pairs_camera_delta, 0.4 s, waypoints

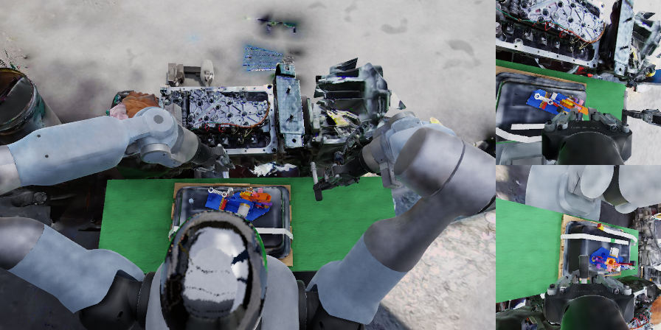R 199 65 1063, -57 42 71, -81 -18 -55, 20. L -49 8 999, 48 26 84, 86 -33 -39, 21. Camera 1726, 1 -38 -92

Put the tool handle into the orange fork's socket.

R: position x=-156 y=-29 z=-43 rotation rx=+0.2 ry=-19.9 rz=+5.3 grip=-20 | L: position x=+4 y=+3 z=+9 rotation rx=+0.0 ry=-0.1 rz=+0.0 grip=+1
